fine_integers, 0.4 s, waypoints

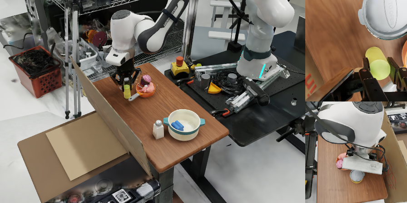R 627 -126 51, 0 0 -100, -98 21 0, 30. Camera 1020 811 854, -37 -66 -66, -88 48 1
62720,-12614,5103,19677,-24478,-55,3047

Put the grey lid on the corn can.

62581,-12647,6361,19684,-24466,-58,4913
